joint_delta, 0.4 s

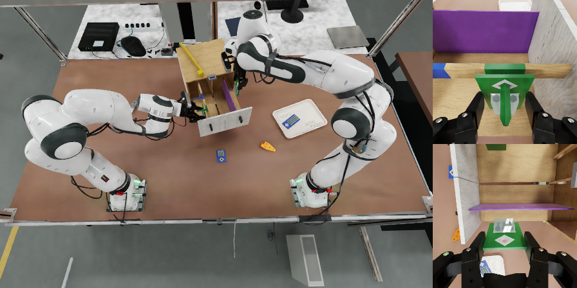R joints 27 5 16 -97 3 104 -63, 430 -107 372, -2 7 -100, 96 27 0, 57. L joints -38 -6 -13 -144 -111 158 125, 353 84 222, 20 -76 -62, -96 -27 2, 55. Camera -274 -8 1192, 41 1 -91, -1 -100 -2

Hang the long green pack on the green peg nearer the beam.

R501501501500503502500460 L500501500501499500504491
